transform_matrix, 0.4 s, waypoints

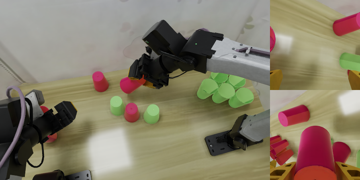R 253 -21 156, 18 53 -83, -37 -74 -56, 45. L 207 249 134, 53 -29 -80, 14 -90 42, 82. Camera -5 61 713, 37 -10 -92, -25 -97 0
right matrix: 0.912 -0.370 0.176 0.253 -0.404 -0.743 0.533 -0.021 -0.066 -0.557 -0.828 0.156; gripper: 0.045
left matrix: 0.839 0.140 0.525 0.207 0.332 -0.897 -0.291 0.249 0.430 0.419 -0.800 0.134; gripper: 0.082

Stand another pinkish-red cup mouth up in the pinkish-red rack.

right matrix: 0.991 0.016 0.133 0.210 -0.117 -0.381 0.917 -0.025 0.065 -0.925 -0.375 0.205; gripper: 0.035
left matrix: 0.738 -0.431 0.519 0.193 0.178 -0.617 -0.766 0.156 0.651 0.658 -0.379 0.143; gripper: 0.088
